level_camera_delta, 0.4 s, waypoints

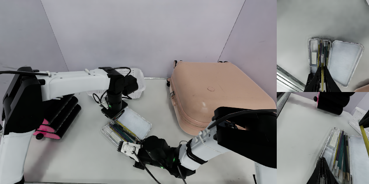R -41 575 259, -79 47 38, 26 -31 92, 0. L -102 504 382, -9 99 6, 61 1 79, 5. Camera 601, 1 66 75, 100 -2 0

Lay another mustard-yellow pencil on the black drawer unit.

R500500500500500500500 L495502493498499501495
